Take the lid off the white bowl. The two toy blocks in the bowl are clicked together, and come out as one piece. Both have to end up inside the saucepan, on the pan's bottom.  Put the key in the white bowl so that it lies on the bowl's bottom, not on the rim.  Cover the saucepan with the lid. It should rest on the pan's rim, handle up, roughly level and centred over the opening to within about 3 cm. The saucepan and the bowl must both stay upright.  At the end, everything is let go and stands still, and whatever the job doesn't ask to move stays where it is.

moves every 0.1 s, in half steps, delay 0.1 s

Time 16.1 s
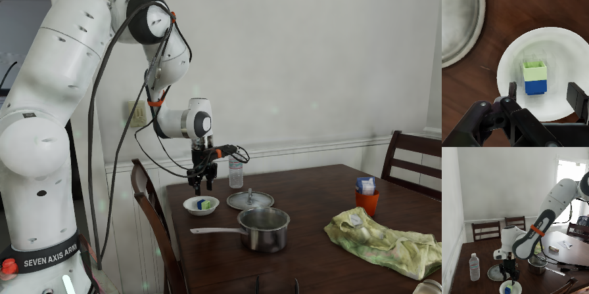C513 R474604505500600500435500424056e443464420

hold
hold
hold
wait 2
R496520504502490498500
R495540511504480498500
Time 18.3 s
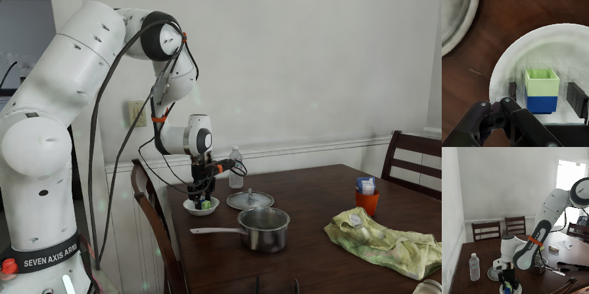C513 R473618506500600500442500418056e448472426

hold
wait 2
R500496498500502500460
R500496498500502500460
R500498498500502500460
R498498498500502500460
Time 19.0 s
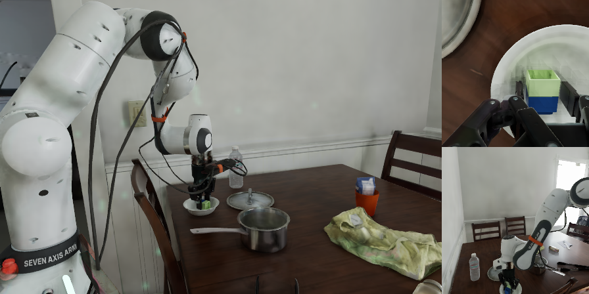C513 R473618506500600500442500418038e447472426

R498500498500502500467
R498500496500502500470
R498500496500500500470
R498500496500500500470
hold
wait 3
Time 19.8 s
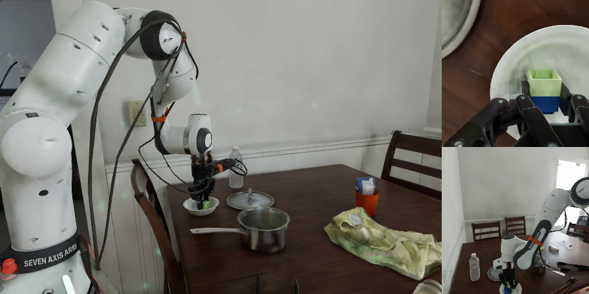C513 R473618506500600500442500419031e447472425

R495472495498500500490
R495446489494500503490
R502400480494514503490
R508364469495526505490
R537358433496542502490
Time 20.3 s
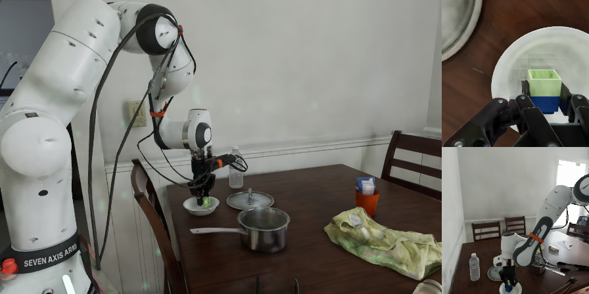C513 R474611505500600499439499421031e445468422

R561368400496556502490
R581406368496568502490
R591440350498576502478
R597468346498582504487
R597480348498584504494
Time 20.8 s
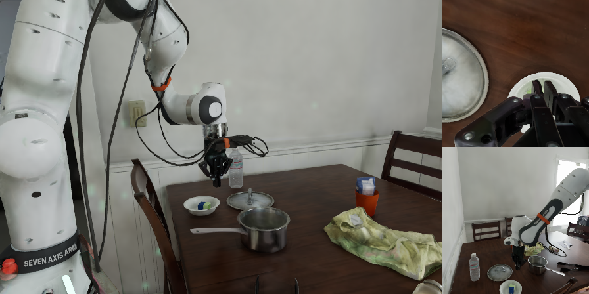C513 R489591487501600499413500450003e437455409

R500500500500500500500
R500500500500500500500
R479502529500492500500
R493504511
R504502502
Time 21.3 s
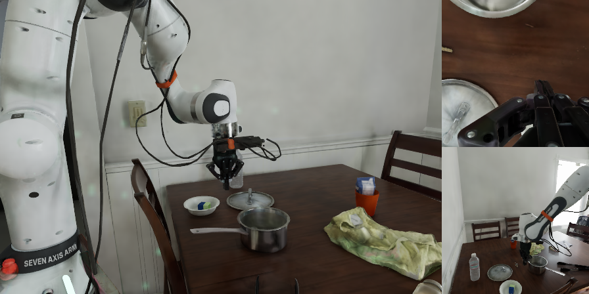C513 R495589477500600498406500466000e435453405

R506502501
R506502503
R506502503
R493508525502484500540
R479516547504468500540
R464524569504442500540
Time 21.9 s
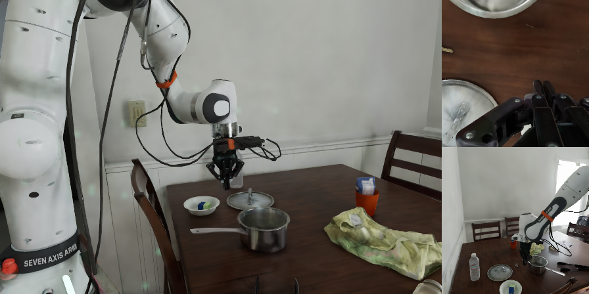C513 R495589477501600498407500464008e436453405

R453532582504426500540
R451536582504414500535
R453538582502410500526
R457540580502410502517
R457540580502408502508
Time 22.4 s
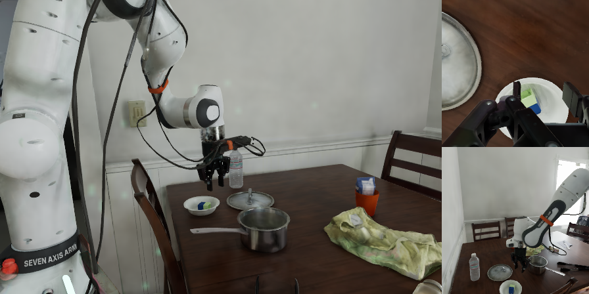C513 R485593489503600500432502427052e437455409

R457546582502416504500
R457550580502422504500
R465556560498442504500
R475562541497460506500
R487548528496476504500
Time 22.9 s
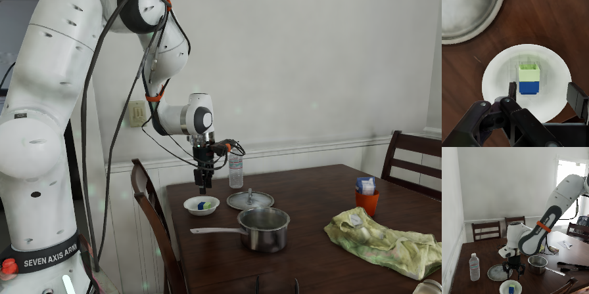C513 R476600499502600501471501404057e442460414

R498532520498486504500
R506518517500490502500
R508508517500492502500
R508506515500494500500
R506506513500494502500
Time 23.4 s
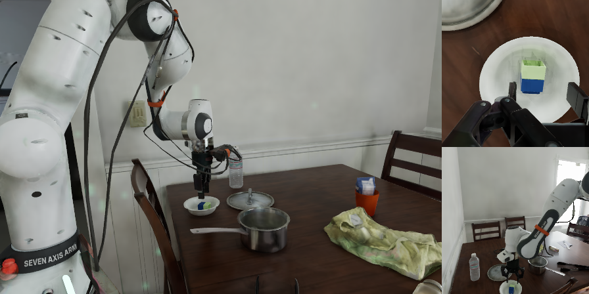C513 R475604500500600500477500403057e445463416

R503508512
R501508508
R498506504
hold
hold
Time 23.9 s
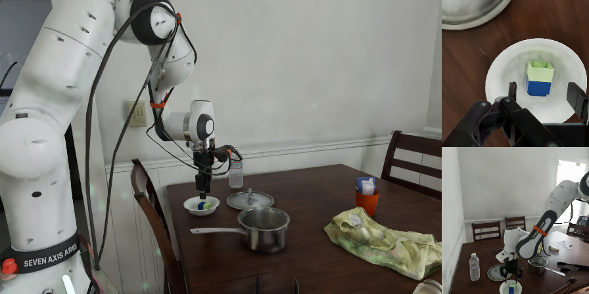C513 R476606502499600501479500402057e446465417

R500496496
R500496496
R500496496
R500496496
R500496496
R500496496
R500496496
R500496496
R500496496
R500496496
R500496496
hold
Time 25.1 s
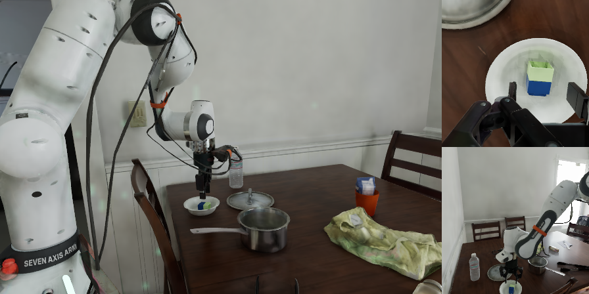C513 R476605502499600500479500402057e446465417

hold
hold
R498502496
hold
hold
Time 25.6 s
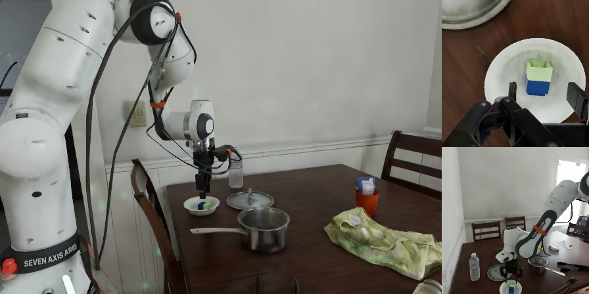C513 R476605502499600500480500402057e446464417

hold
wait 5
R499520506504508498500
R497540508506516497500
R495558509506514497500
R493572509504508498500
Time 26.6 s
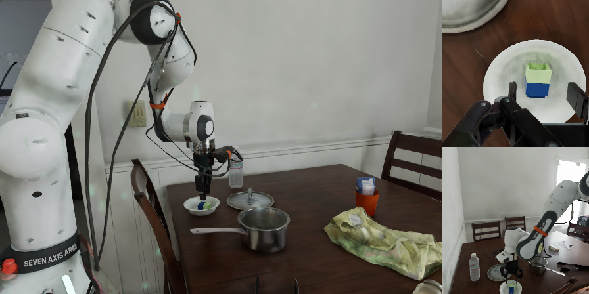C513 R476607501500600501476501403057e446465418

R491572505500504500500
R490568501496502500500
R495550505
R501532512
R506520517
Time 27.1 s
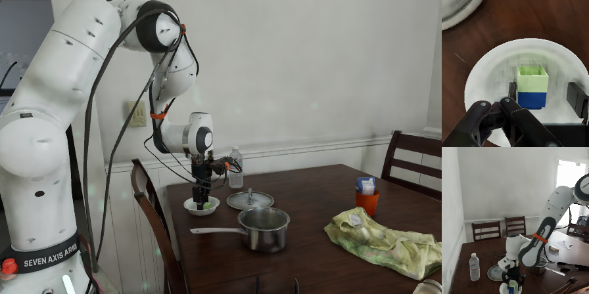C513 R473616498498600499473499404057e448468421

R508516519
R508516519
R506516517
R504516516
R501512512
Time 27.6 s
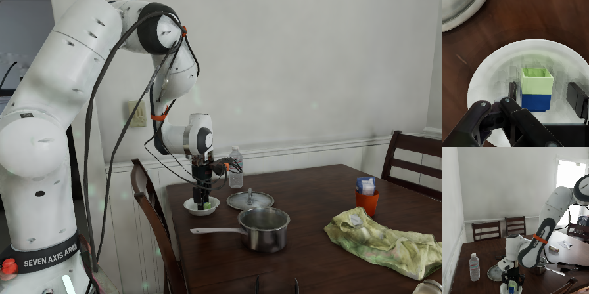C513 R474617500499600499473499404057e448469422

R503508508
R502502504
hold
hold
R500496498
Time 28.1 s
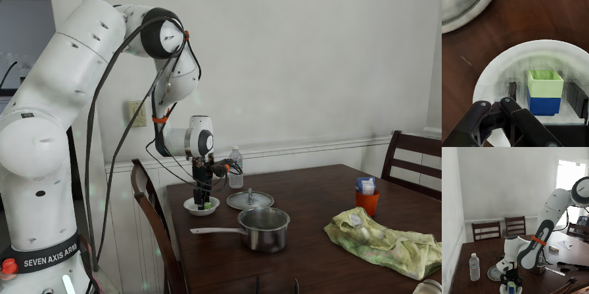C513 R474619501500600500473500404057e449471423

R498496496
R498496496
R498496496
R498496496
R498496496
R498496496
R498496496
R498496496
R498496496
R498498496
R498498496
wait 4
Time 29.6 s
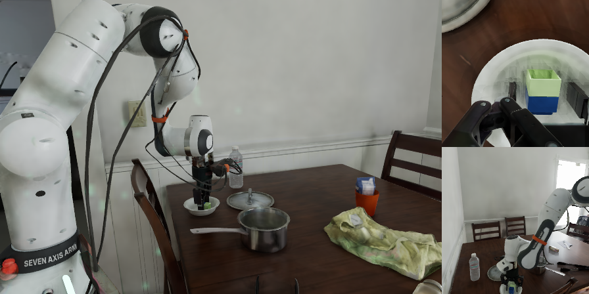C513 R474618501500600500473500404057e449471423

hold
R500500502502500500460
R500500502502500500460
R500500500500500500460
R502500500500500500460
R502500500500500500466
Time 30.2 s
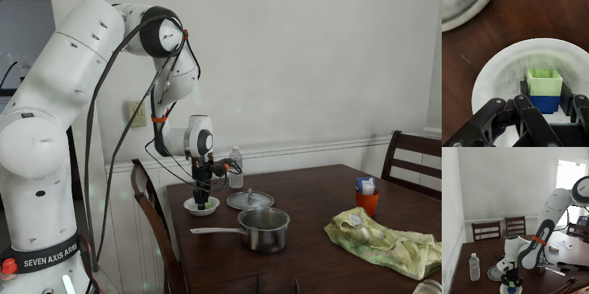C513 R474618501500600500473500404032e449471422

R502500500500500500470
R502500500500500500470
R502500500500500500470
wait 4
R497474494498500502490
R493450489494500503490
R500406480495500505490
R505370471495500505490
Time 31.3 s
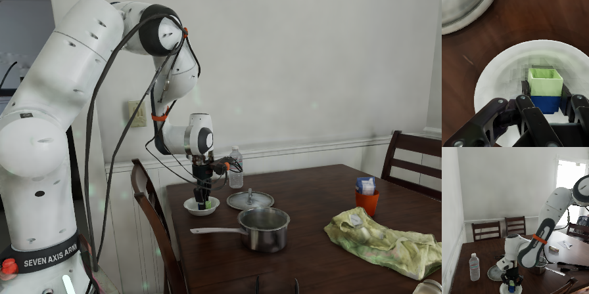C513 R475615501500600500473500404031e448469420

R531360440
R554366409
R576402376
R588436359
R590464355499498506490
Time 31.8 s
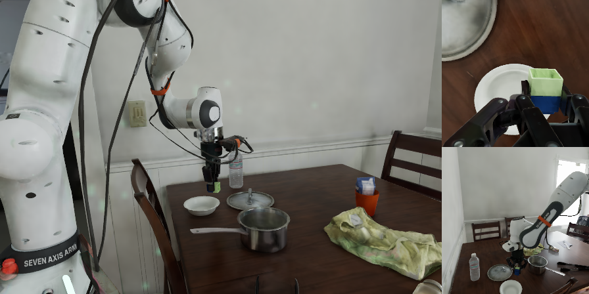C513 R486593489501600498471499404031e441457408

R590476359501496508490
R589480367503496508490
R590478375503496508490
R584480388503496506490
R577480398503496506490
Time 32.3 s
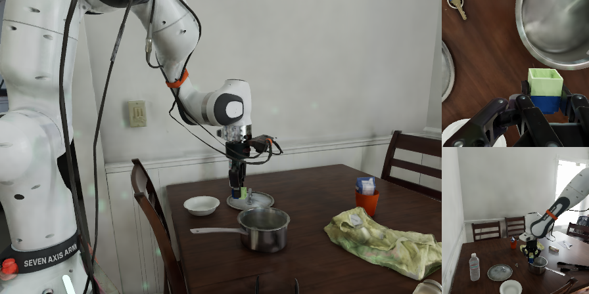C513 R507589461500600498471498404031e440452397

R565490418503496506490
R557498433505496505490
R544512463505496505490
R535526488506498503490
R523524509508496503490
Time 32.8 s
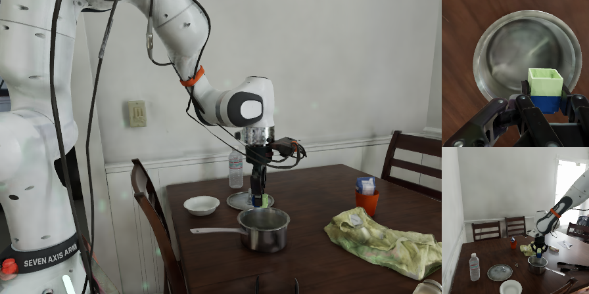C513 R520589443501600497471497404031e441452392

R516522520508496503490
R512516521506496503490
R512510519506496503490
R512506519504496502490
R512506519504496502490
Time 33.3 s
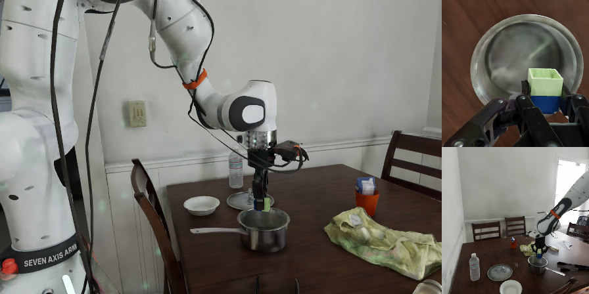C513 R520591443501600498471498404031e443453392

R510506517504498504490
R508506513
R503504508
hold
hold
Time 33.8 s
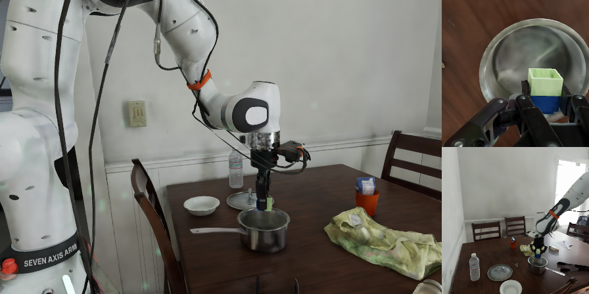C513 R522592445500600500472500404031e445454393

R496496498
R496496496
R496496496
R495496495
R495496495
R498496496
R498496496
R498496496
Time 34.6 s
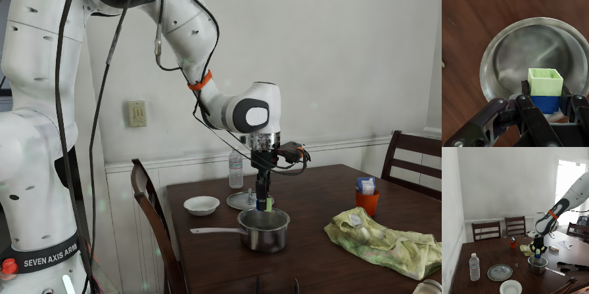C513 R522592445499600500472500404031e446454393

R498496498
R498496498
hold
hold
hold
hold
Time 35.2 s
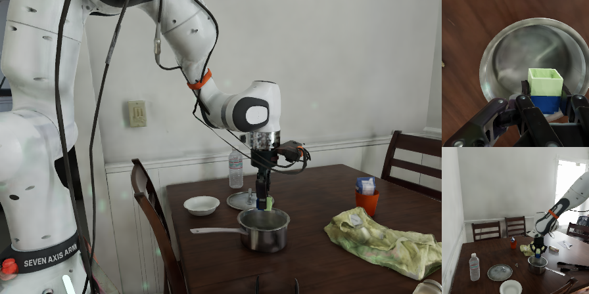C513 R522591445499600500472500404031e446454393

hold
R504524504502500496490
R511546509503500494490
R513574511503500494490
R515598510
R515606508
R515604508
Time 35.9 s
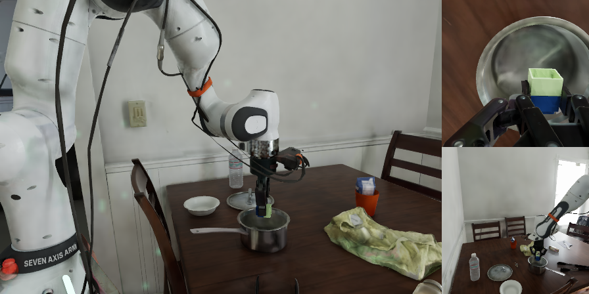C513 R522599445500600501473501404031e449457394

R515588510
R518572512
R522554514
R522546516
R522538514
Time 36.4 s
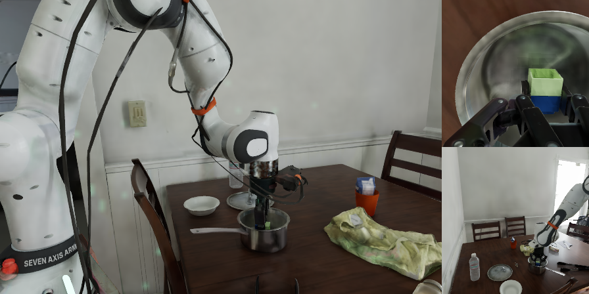C513 R521611445499600501473501404031e456463396

R520534514
R520532512
R518530512
R511532509500500498490
R505534505498500500490
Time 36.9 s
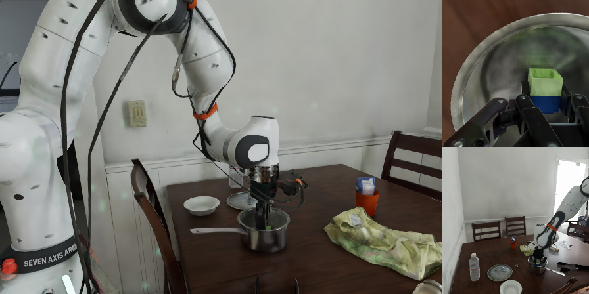C513 R521615445500600501473501404031e458465397

R507530507498500500514
R509526507498500498512
R513520509500500498512
R513518509500500498505
R515516508
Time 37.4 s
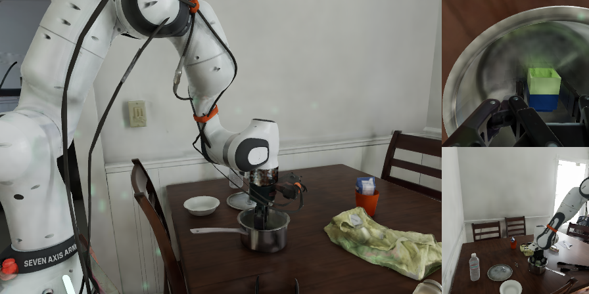C513 R520617445498600500473500404043e459466397

R513516509
R511516507
R507512505
R504508504
R502502502
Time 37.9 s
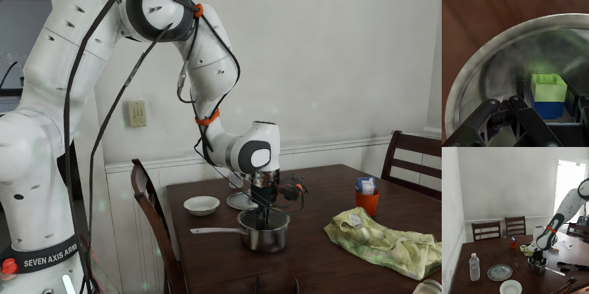C513 R522619445499600500473499404043e461468397

hold
R500496500
R500496500
R498496500
R496496500
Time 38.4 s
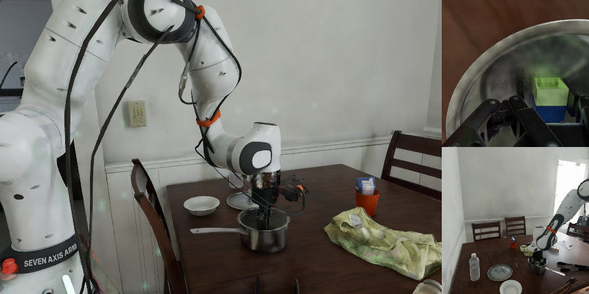C513 R523619445499600500473500404043e462468397

R496496500
R496498500
R496498498
R496498498
R496498498
R498498498
R498498496
R498498496
R498498498
hold
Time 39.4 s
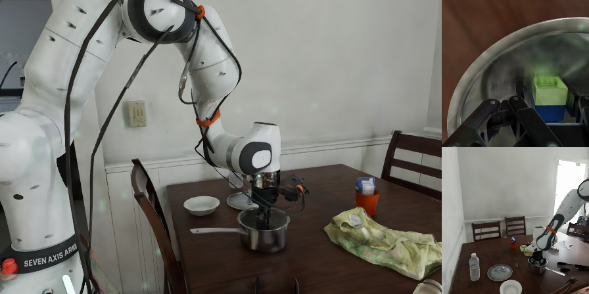C513 R522619446499600500473500404043e462468397

hold
hold
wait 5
R494476497498500502500
R489452493496500504500
R489408491496500504514
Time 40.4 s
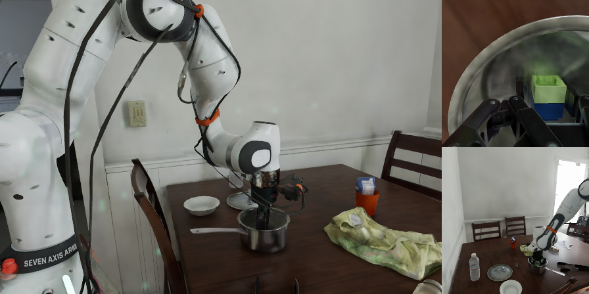C513 R522618446499600500473500404043e460467397

R489372491496500504514
R495344505498494504510
R498330516498486504500
R513376563500478504500
R531426607501472506500
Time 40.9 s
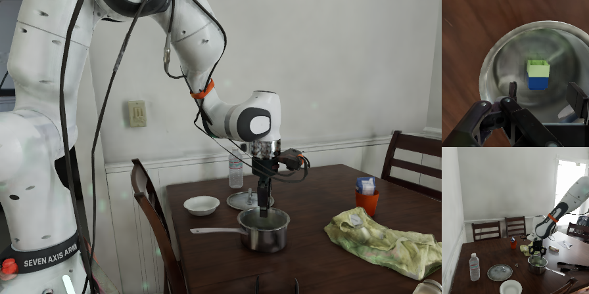C513 R523595447500600498476499403056e451458394

R547486646503468508500
R560528666503466510500
R570570665501464510500
R575598658501466510500
R575622624503470508500
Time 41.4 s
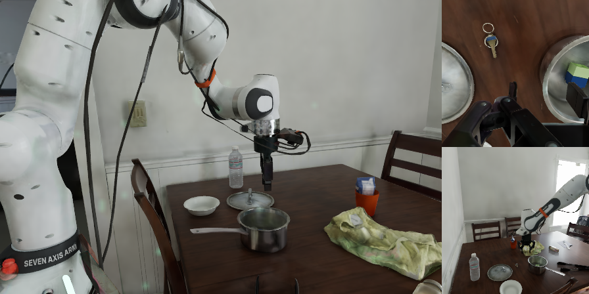C513 R529588471502600499496499400056e454462400

R573636594504474502500
R559630558502480500500
R547618537504484500500
R533594524502488500500
R526576517502492500500
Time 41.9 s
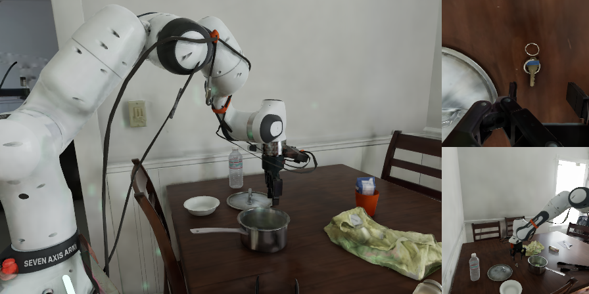C513 R537608484501600501509501400056e467480408

R522558514
R518550512
R516544512
R513540511
R513538511
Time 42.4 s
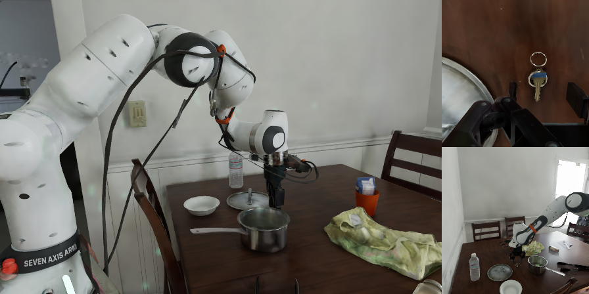C513 R538615485501600502511502401056e470486409

R513536509
R508538503496496502500
R502540498495496505500
R504536500494496503500
R504532500494496503500
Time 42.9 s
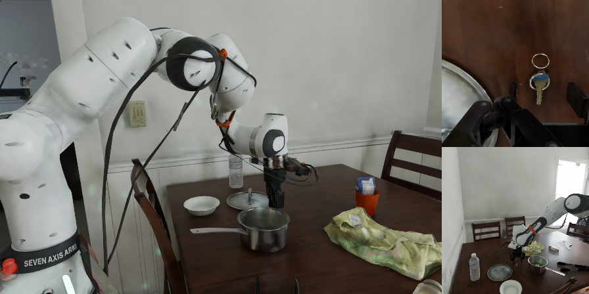C513 R538618485501600502511502401056e471487410

R506526501
R508522503
R508520501
R508522501
R506520501
